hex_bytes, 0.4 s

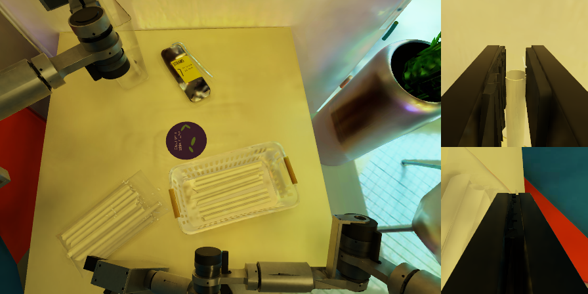R -264 685 -53, -90 41 16, -40 -91 7, 0. L -279 387 541, -38 29 88, 90 -11 43, 11. Camera 750, 4 94 32, 100 -5 0

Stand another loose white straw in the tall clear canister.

800800800800800800FFF437804847800800800E2A
